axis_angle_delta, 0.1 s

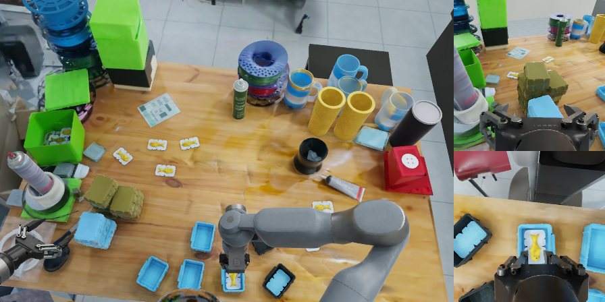R 250 -65 43, -21 -3 -98, -12 99 0, 28. L 292 454 223, 75 -31 -59, -37 -93 2, 103. Camera 42 -43 1233, 48 3 -88, 10 -99 2

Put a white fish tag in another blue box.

right position: 0.2 0.0 1.1; rotation: 0.52 -0.60 0.61 0.3; gripper: 2.9
